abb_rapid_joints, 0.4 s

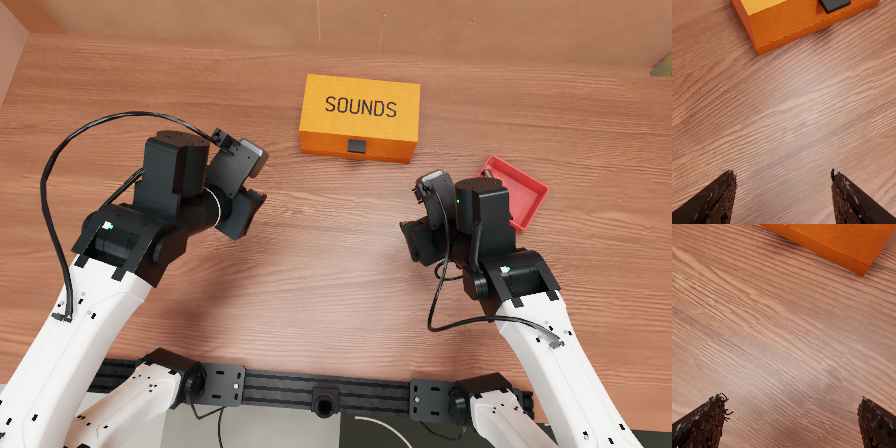R joints 16 66 47 -33 -10 -11, 293 -141 153, 53 31 -79, 49 -87 -1, 64. L joints -14 68 62 -46 10 11, 297 142 218, 55 -31 -77, -49 -87 0, 45. Camera 56 -8 814, 32 2 -95, 7 -100 1
T_ROB_R: MoveAbsJ [16.1,66.4,47.0,-33.3,-9.6,-10.9], vmax, fine, tool0;
T_ROB_R: g_MoveTo 64.0;
T_ROB_L: MoveAbsJ [-14.4,67.9,61.6,-46.3,9.7,11.3], vmax, fine, tool0;
T_ROB_L: g_MoveTo 45.3;

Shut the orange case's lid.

T_ROB_R: MoveAbsJ [16.3,66.1,47.5,-32.8,-10.1,-11.3], vmax, fine, tool0;
T_ROB_R: g_MoveTo 64.4;
T_ROB_L: g_MoveTo 46.3;
